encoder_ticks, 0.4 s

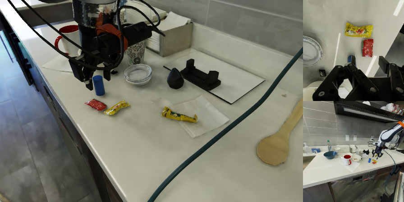R joints 21 -11 -35 -154 5 144 -99, 391 -61 85, 0 17 -99, -99 14 2, 54. Camera 69 -422 387, 67 40 -63, 51 -86 -1
2287,1926,1648,290,2110,3682,918,54

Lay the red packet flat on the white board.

2268,1911,1671,246,2117,3721,883,54
